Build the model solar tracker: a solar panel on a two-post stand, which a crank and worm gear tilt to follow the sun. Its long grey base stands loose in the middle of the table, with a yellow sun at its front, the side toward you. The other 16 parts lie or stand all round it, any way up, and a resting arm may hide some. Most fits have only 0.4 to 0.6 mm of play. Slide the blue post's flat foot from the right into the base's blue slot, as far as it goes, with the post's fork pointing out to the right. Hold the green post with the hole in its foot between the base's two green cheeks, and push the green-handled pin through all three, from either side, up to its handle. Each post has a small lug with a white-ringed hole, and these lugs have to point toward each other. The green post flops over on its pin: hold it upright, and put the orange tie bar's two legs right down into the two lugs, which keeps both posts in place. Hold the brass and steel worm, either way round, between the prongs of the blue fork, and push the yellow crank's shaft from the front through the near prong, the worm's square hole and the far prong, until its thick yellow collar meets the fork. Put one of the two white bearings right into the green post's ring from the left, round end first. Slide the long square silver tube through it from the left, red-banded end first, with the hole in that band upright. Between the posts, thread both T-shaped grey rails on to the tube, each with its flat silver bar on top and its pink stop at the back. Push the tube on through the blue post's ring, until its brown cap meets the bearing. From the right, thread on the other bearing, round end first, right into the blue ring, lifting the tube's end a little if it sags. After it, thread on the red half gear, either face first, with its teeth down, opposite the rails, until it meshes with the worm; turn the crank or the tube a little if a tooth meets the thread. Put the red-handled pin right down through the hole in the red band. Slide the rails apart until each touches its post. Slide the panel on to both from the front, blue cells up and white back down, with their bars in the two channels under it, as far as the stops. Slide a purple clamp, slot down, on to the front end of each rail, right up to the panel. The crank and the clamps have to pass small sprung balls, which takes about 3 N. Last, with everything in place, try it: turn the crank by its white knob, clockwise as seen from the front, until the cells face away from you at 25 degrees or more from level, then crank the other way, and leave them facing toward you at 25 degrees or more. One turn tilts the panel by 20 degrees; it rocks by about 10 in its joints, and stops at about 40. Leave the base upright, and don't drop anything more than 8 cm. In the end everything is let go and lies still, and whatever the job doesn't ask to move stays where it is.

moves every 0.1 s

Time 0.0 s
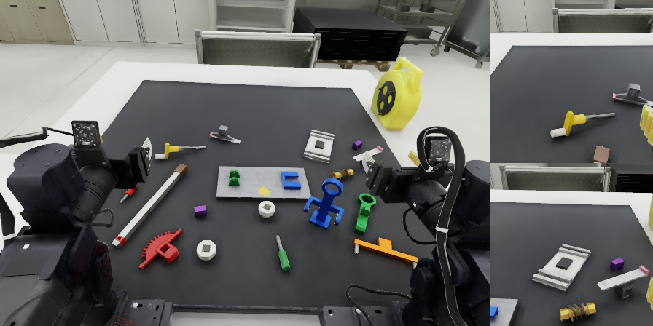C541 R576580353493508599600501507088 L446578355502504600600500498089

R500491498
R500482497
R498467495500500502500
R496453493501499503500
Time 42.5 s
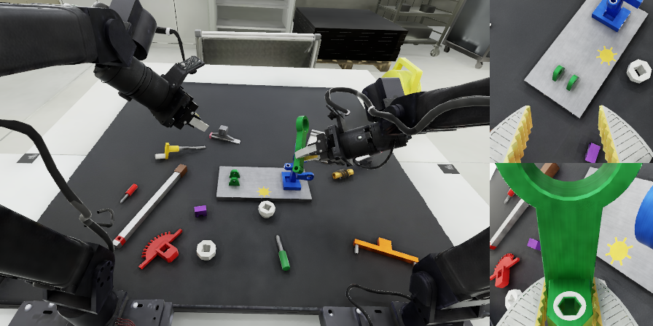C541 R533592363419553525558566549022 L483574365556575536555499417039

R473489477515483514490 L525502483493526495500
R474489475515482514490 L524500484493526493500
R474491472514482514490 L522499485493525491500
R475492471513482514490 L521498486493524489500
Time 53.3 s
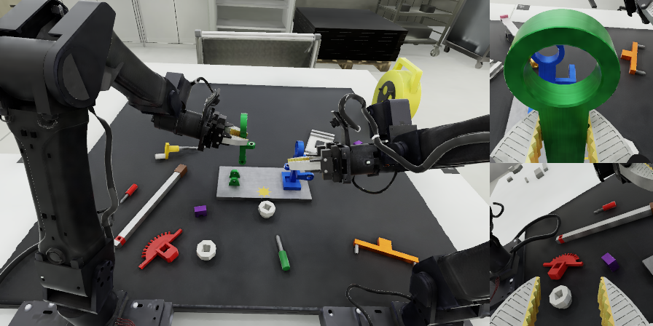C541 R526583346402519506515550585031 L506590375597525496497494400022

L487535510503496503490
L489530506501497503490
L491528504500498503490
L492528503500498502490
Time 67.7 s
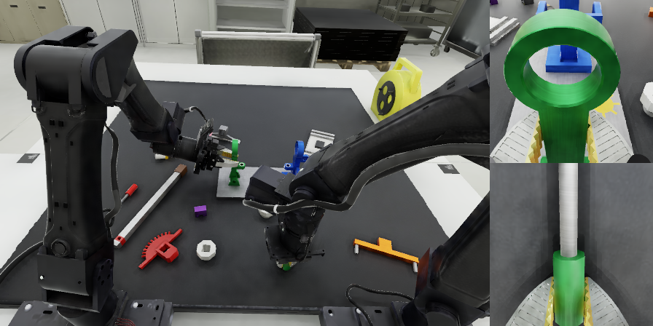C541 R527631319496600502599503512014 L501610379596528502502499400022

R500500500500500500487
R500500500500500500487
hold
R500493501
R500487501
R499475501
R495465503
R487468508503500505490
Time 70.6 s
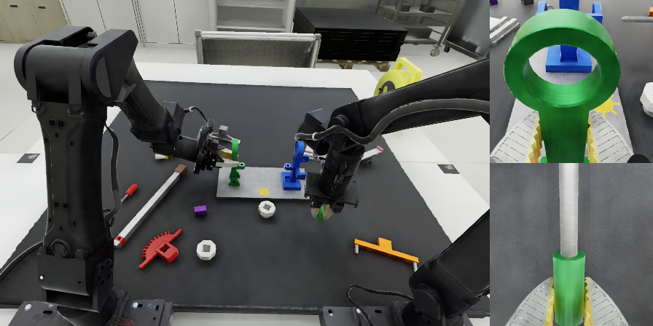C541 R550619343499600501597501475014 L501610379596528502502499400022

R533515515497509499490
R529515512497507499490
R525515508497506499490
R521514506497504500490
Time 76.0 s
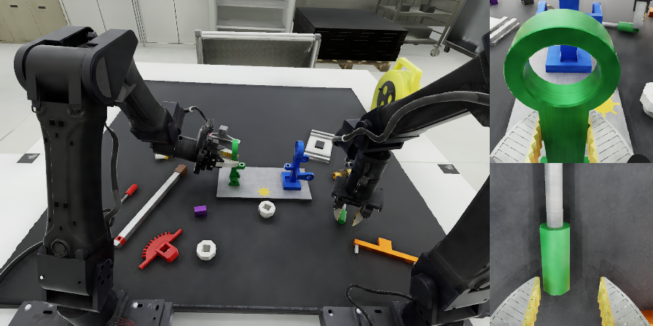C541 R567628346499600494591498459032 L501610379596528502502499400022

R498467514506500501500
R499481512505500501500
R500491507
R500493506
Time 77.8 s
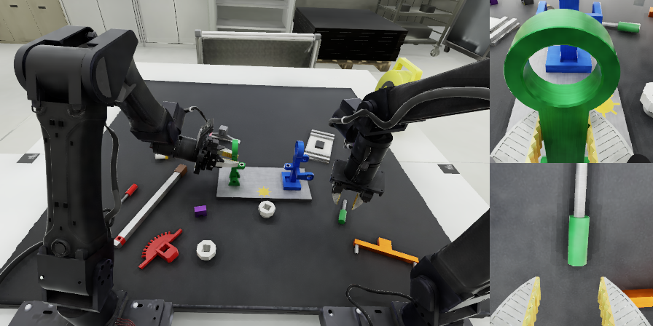C541 R564617350503600504592499462032 L501610379596528502502499400022

R500509477510502481507
R503510481514504481507
R506509484517504483507
R507508487520504484500
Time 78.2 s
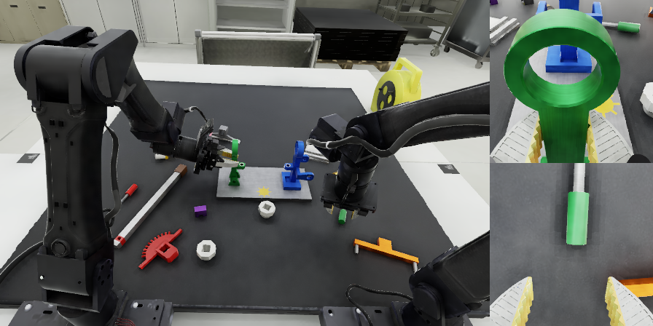C541 R561618343519596520592490463041 L501610379596528502502499400022

R508507489521504486500
R509506490522504488500
R509506493523504491500
R510505495524504493500
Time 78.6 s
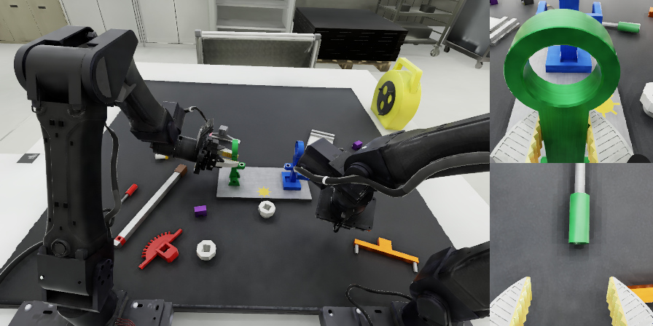C541 R560619342525587542592492462042 L501610379596528502502499400022

R511506497524504494500
R512506498524503495500
R515506500518503496500
R517506500513503496500
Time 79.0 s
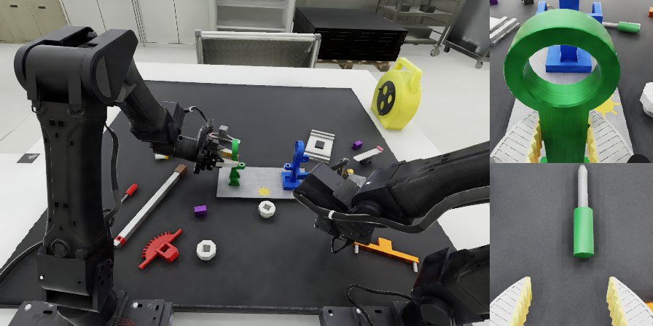C541 R560620343525576560592501460042 L501610379596528502502499400022

R516507501509502496500
R515509501507502495500
R514508498504501494500
R514508495501501493500
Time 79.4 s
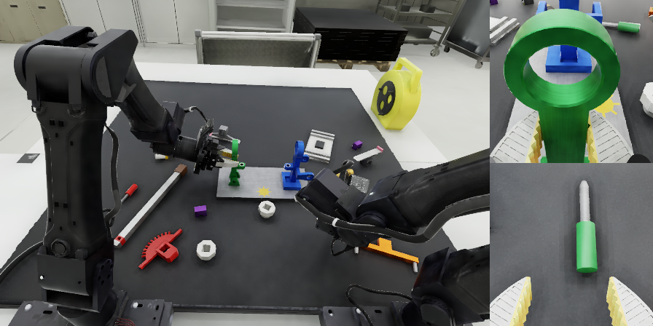C541 R561621344525572565591505459042 L501610379596528502502499400022

R513507494500501494500
R511507495500500495500
R511507494500500495500
R511507494500500495500
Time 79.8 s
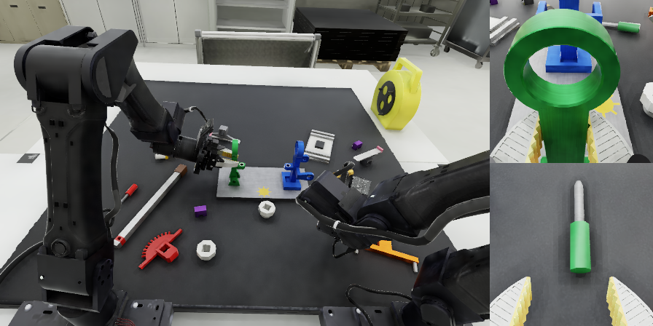C541 R562622344526571565591504459042 L501610379596528502502499400022

R508505496500501496500
R504503498
R502501499
hold
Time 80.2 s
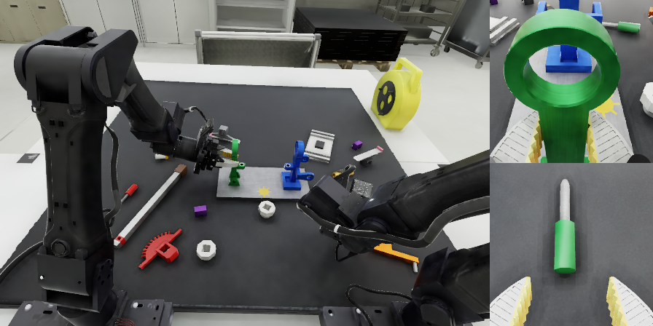C541 R564622343529570565591500458042 L501610379596528502502499400022

hold
hold
hold
R501507507
R503512512
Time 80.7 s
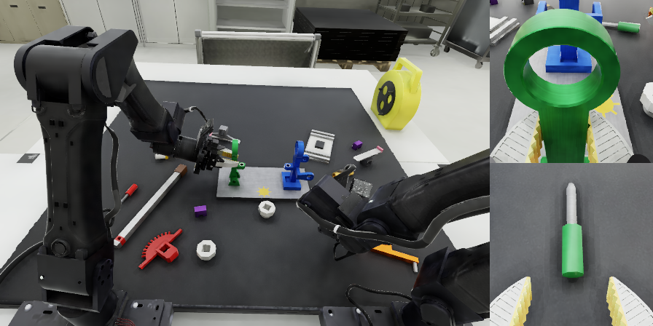C541 R563623345528569567590504458042 L501610379596528502502499400022

R506514510497499497500
R507515507495498496500
R504513507495498497500
R504512505495498498500
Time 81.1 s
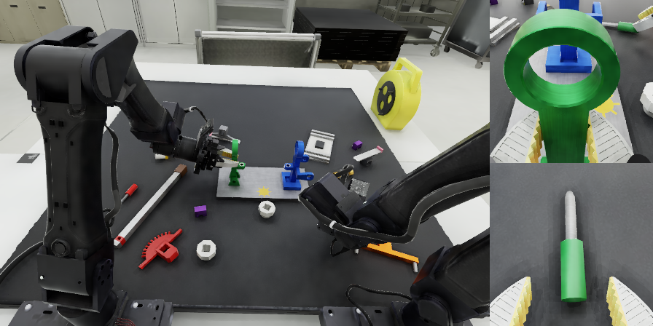C541 R565626348530568566590503456042 L501610379596528502502499400022

R503511504496497499500
R502510504496497499500
R503511503496497499500
R503510503496498499500
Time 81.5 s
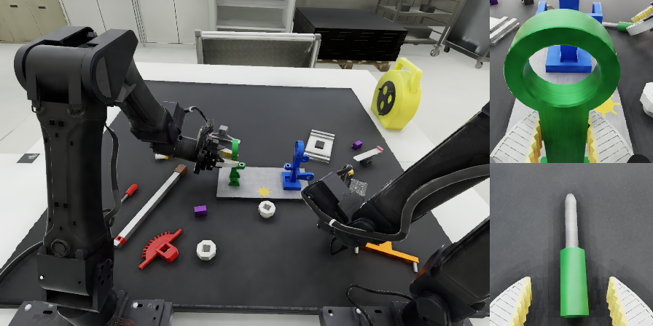C541 R566628351530569566590502457042 L501610379596528502502499400022

R502509502496498499500
R501507501496498499500
R500505501497498500500
R499503500497498500500
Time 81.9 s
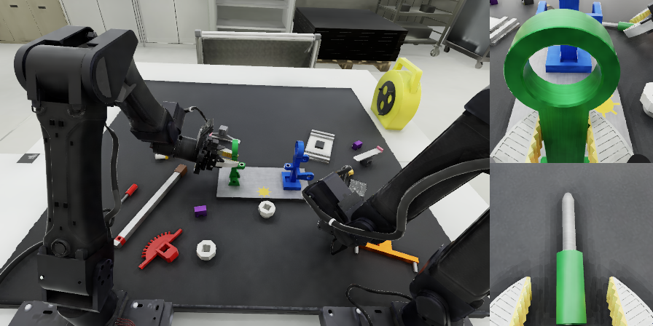C541 R567630351530569566590501457042 L501610379596528502502499400022

R499503500497498500500
R499503500
R499503500
R499503500
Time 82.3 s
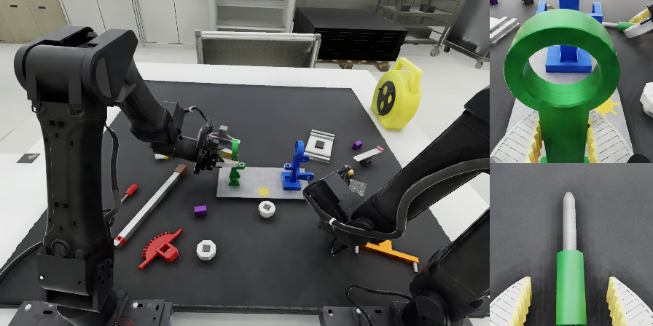C541 R567630351530570565591500458042 L501610379596528502502499400022

R499502500
R499502500
R498502500499500502460
R498502500499500502460
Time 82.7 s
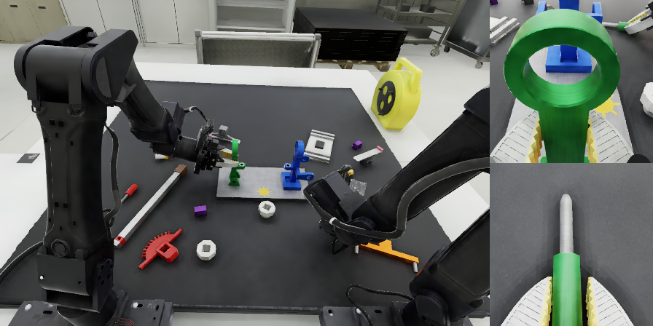C541 R567630351531569565591499458018 L501610379596528502502499400022

R497502499499500502482
R497502499499500502487
R497502500499500502487
R497501500500500502487
R498494500500500501490
R499487500500500500490
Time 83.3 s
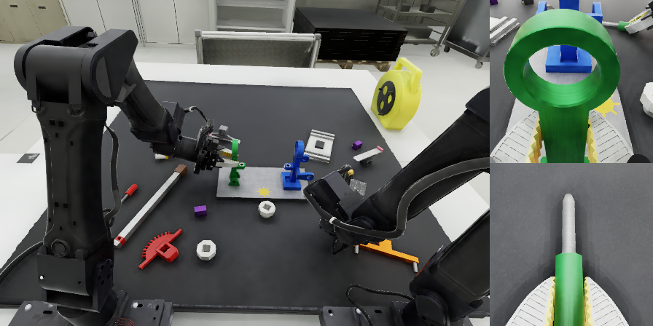C541 R567630351531570565591499458014 L501609379596528502502499400022

R498475501
R497466505504500501490
R495468511507500502490
R494476514509501502490
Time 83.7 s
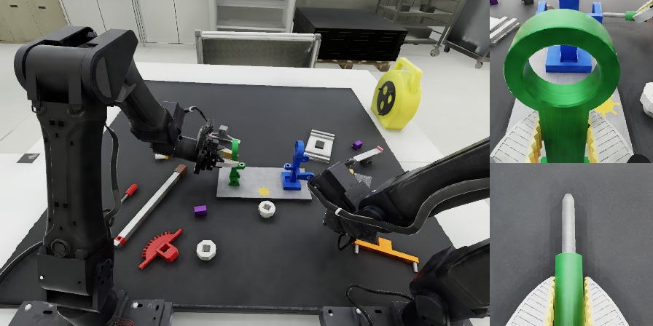C541 R567625349529573562591498459014 L501609379596528502502499400022

R498485510506501500490
R500488508505501499490
R500488508505501499490
R500487509506501499490
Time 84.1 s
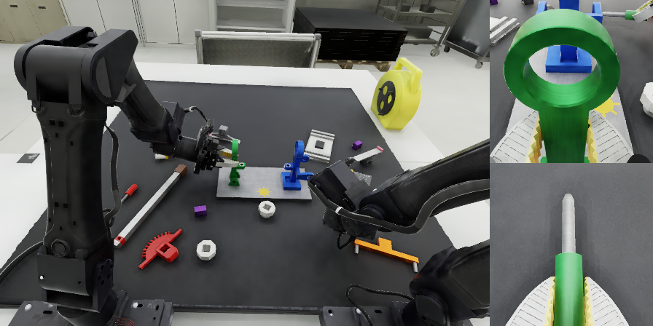C541 R567624349528573562592499460014 L501609379596528502502499400022

R500488508505502499490
R502491506504502498490
R502495503503501498490
R502498501
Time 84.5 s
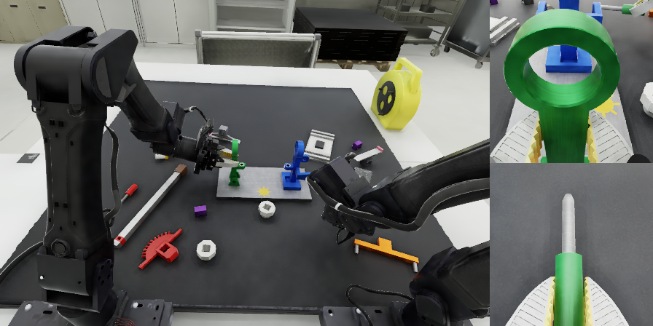C541 R567622351530571564591499459014 L501609379596528502502499400022

hold
hold
hold
hold
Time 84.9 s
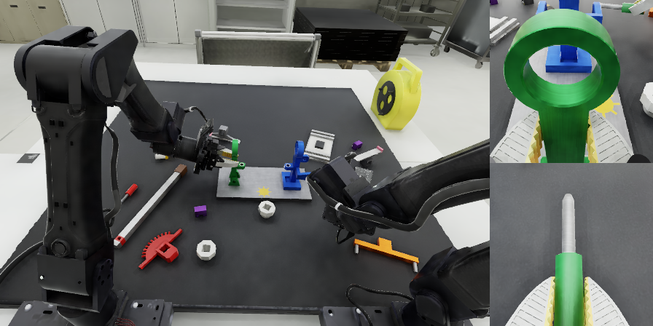C541 R567621351531570565591499458014 L501609379596528502502499400022

R495489503
R490478506
R476464512501497501490
R463457516502494503490
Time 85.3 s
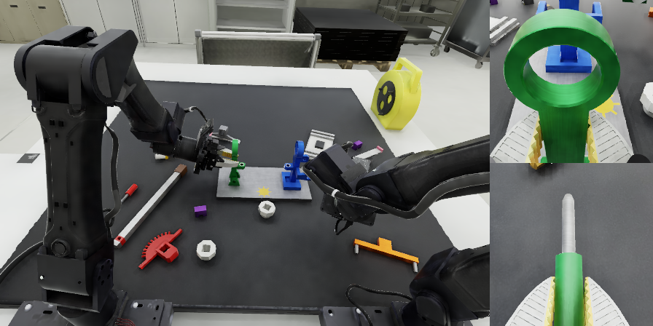C541 R564614353531570564592496460014 L501609379596528502502499400022

R457465513502493503490
R455475509502493503490
R458485505500494502490
R459494502499494501490
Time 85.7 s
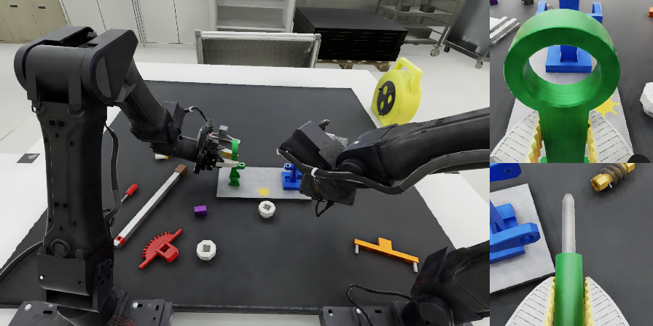C541 R549605357523570568595500469014 L501609379596528502502499400022

R457498501499494501490
R461501499499494500490
R461505498499495500490
R460508497499494500490
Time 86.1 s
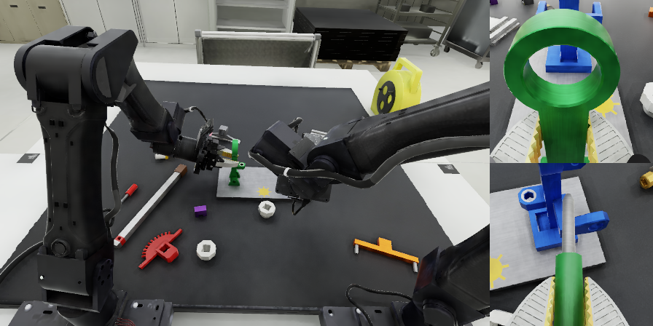C541 R536605357517570569597500477014 L501609379596528502502499400022

R463509496499495500490
R463511495500495500490
R460513495501495501490
R458515494500494501490
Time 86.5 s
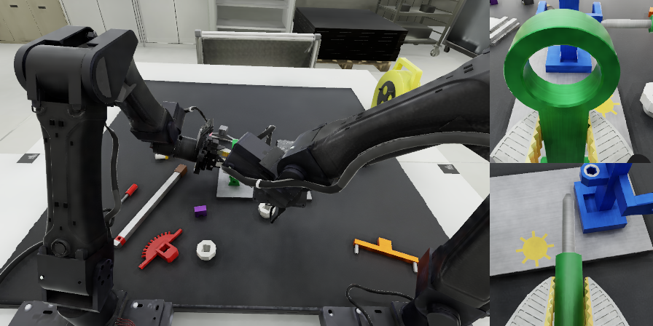C541 R524609355512570570599499484014 L501609379596528502502499400022

R460518493500494501490
R459520493500494501490
R461521492500494500490
R465523493500494500490
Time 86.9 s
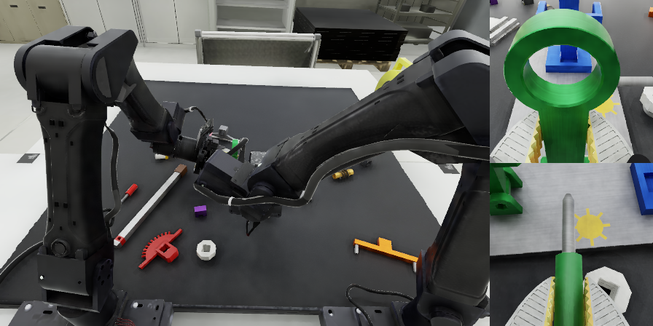C541 R511615353506570571600500492014 L501609379596528502502499400022

R469522496500495500490
R475520497500496500490
R479518497500496499490
R483514497500496499490
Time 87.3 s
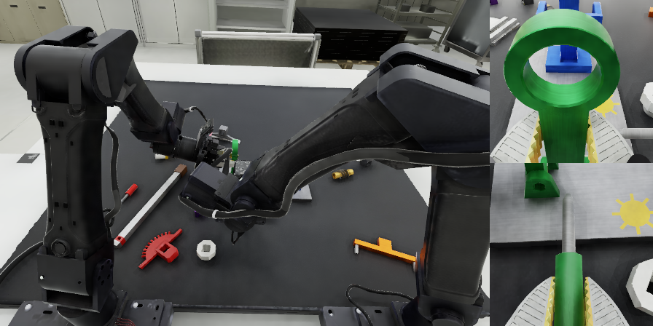C541 R503620353502570572600502495014 L501609379596528502502499400022

R487511501499497499490
R491510504499497498490
R492509506499497498490
R494510507499498498490
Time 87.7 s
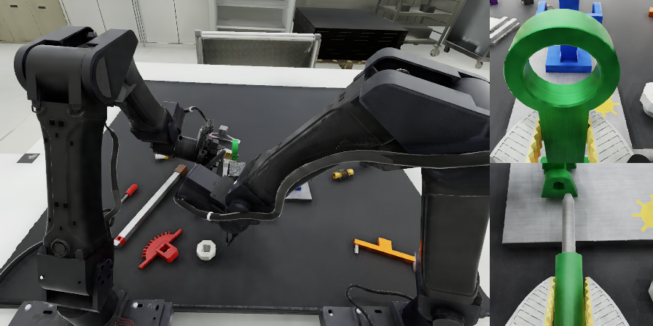C541 R500621354500569573600502498014 L501609379596528502502499400022

R496510507499498498490
R497510509
R498510508498499498490
R498510505498499498490
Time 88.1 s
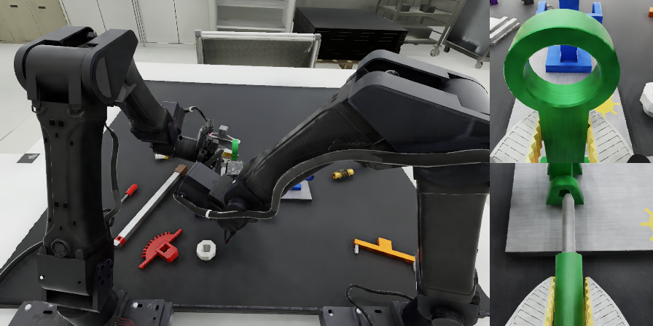C541 R499622356500568573600501499014 L501609379596528502502499400022

R498509503498499498490
R498508501
R499508501
R499508501
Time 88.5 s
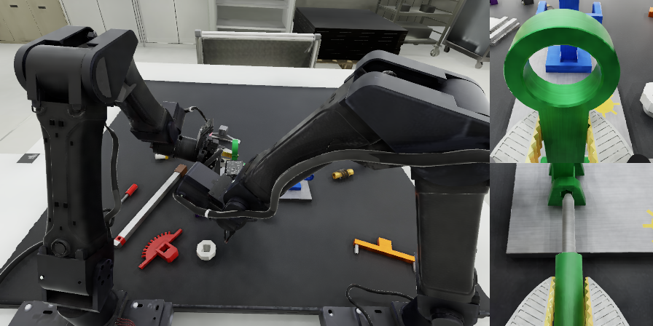C541 R499622357500568573600501499014 L501609379596528502502499400022

R499508501
R499507501
R500504500
hold
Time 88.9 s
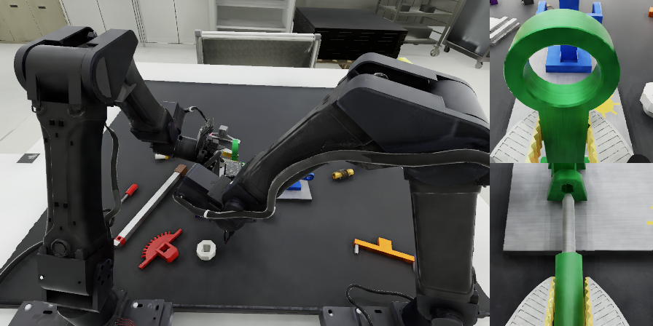C541 R499624357501569572600500499014 L501609379596528502502499400022

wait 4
L499500500
L499500500500500499490
hold
L500500499500501498490
hold
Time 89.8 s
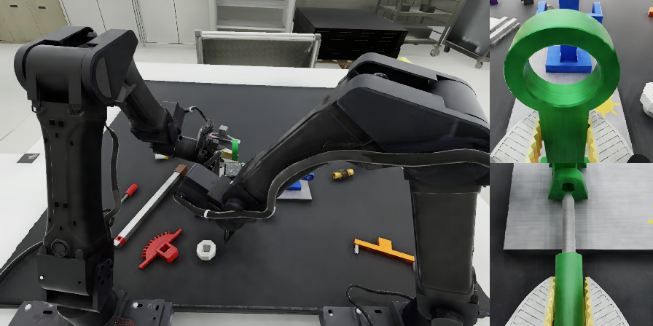C541 R499624357500569572600500500014 L501609379596528502502499400022

hold
hold
hold
hold
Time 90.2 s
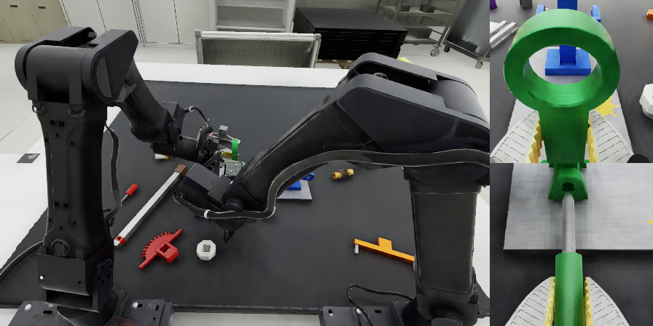C541 R499624357500569572600500500014 L502609379596527501501500400022

hold
hold
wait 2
R500500502
R499499503
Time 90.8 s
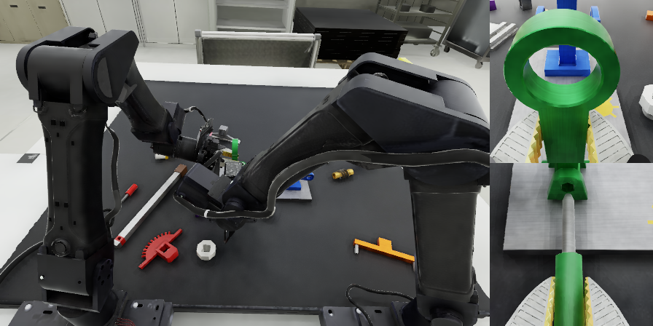C541 R499624357501569572600500499014 L502609379597526501501500400022

R499499505
R498499505
R498499505
R498500505
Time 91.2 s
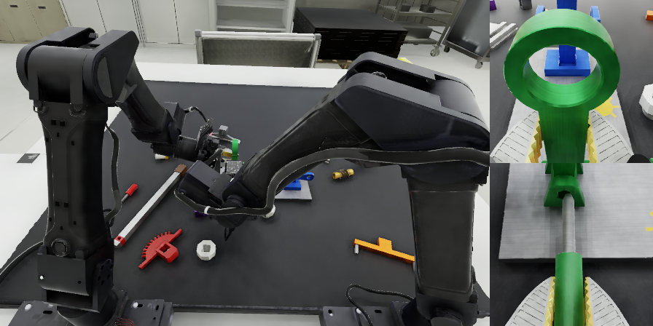C541 R499624358501569572600499499014 L502609379597526501501500400022

R497499503
R498499502
R498499501
R498499501
R498499501
R498499501
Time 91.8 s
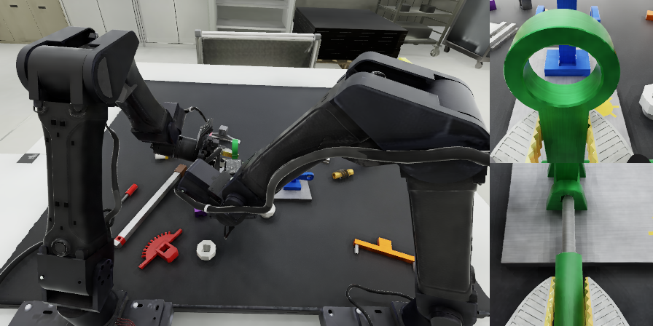C541 R499624359501569572600500499014 L502609379597526501501500400022

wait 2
R499500503
R500500506
R500500507
R500499507
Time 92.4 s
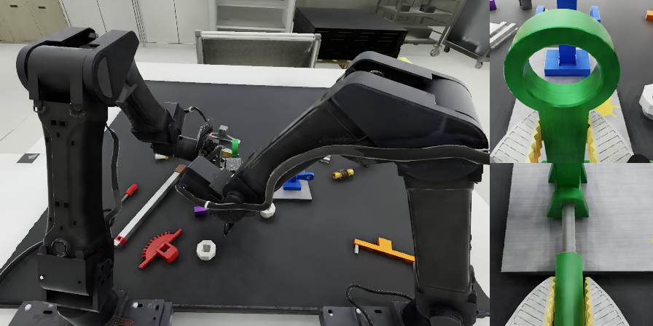C541 R499624361501570572600500499014 L502609379597526501501500400022

R500499507
R500499507
R500499508
R500499508
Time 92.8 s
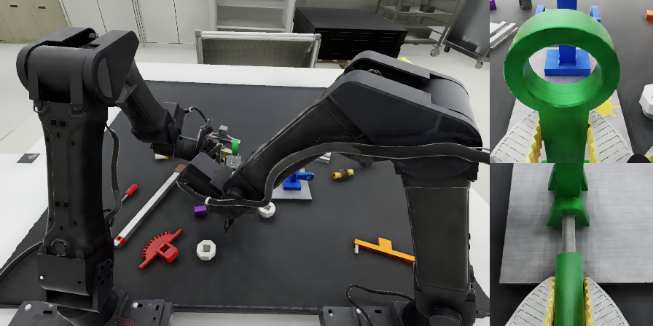C541 R499624363500570572600500500014 L502609379596526501501500400022

R500499508
R499499510
R499499512
R499498513
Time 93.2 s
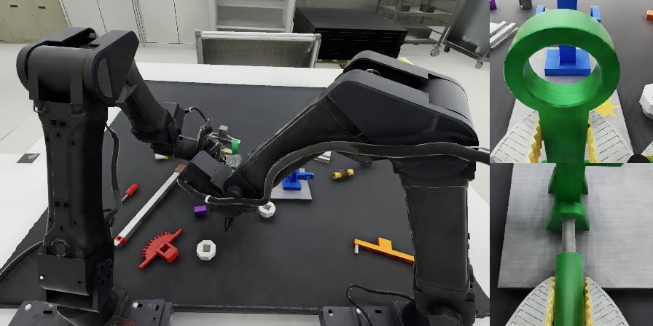C541 R499624364501570572600499500014 L502609379596526501501500400022

R499498514
R499499516
R499498517
R500500500500500500490
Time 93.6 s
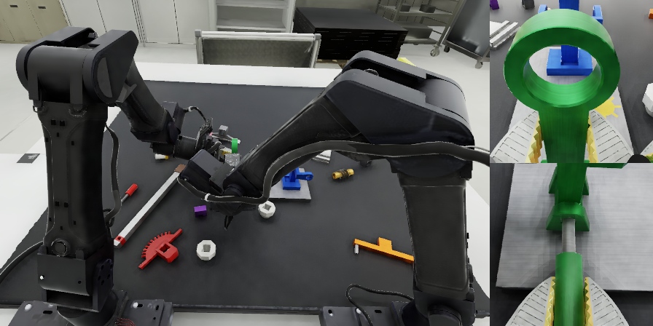C541 R499624364501570571600498501014 L501609379596527502502501400022

R500500500 L501500497
L501500497
L501500497
L501500498500501499509
L501500498
L501500498
